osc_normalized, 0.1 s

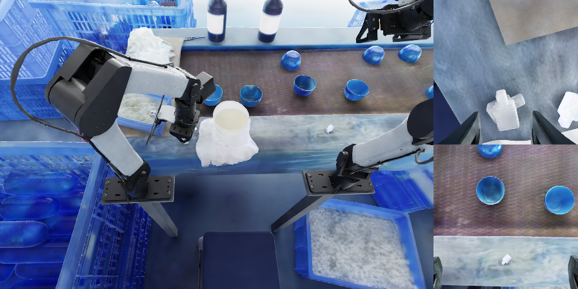R 277 -353 325, 49 1 -87, 2 -100 0, 98. L 178 174 33, 3 10 -99, 94 -33 0, 40. Camera -239 105 688, 50 -5 -87, -5 -100 3

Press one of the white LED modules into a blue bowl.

[0.000, 0.000, 0.000, 0.000, 0.000, 0.000, -1.00, -0.005, 0.006, -0.009, 0.010, 0.010, 0.001, 0.18]
